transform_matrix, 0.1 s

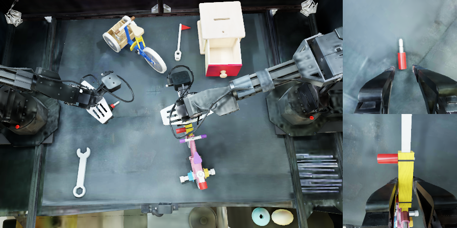R -47 -75 113, 20 2 -98, 21 -98 2, 21. L 22 198 32, 17 -22 -96, -79 -61 0, 29. Camera -290 -27 914, 30 0 -95, -3 -100 -1
right matrix: 0.957 0.210 0.200 -0.047 0.210 -0.977 0.021 -0.075 0.200 0.022 -0.980 0.113; gripper: 0.021
left matrix: 0.589 -0.790 0.168 0.022 -0.759 -0.613 -0.218 0.198 0.275 0.001 -0.961 0.032; gripper: 0.029

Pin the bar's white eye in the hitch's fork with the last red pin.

right matrix: 0.957 0.210 0.199 -0.047 0.210 -0.977 0.022 -0.075 0.199 0.021 -0.980 0.112; gripper: 0.000
left matrix: 0.599 -0.782 0.172 0.024 -0.751 -0.624 -0.217 0.196 0.277 0.001 -0.961 0.026; gripper: 0.030
